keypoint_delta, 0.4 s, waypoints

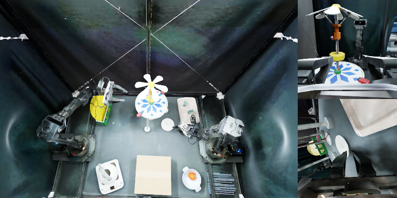R 204 1233 351, -65 64 40, 54 77 -35, 13. L -136 897 450, 98 -8 -19, -19 -1 -98, 54. Camera 1250, 1 90 43, 100 -1 0

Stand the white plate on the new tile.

R498502501497494503501501500 L500500500499500496501499505
